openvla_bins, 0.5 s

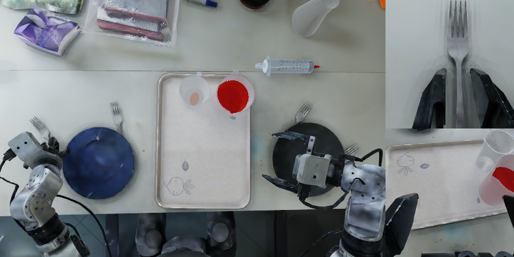R 168 58 535, -79 -20 58, 22 -98 -4, 82. L -393 38 688, -39 -49 78, 83 -56 7, 21. Camera 722, 5 -5 -100

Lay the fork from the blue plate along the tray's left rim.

128 128 128 128 128 128 255 129 128 129 128 128 128 64
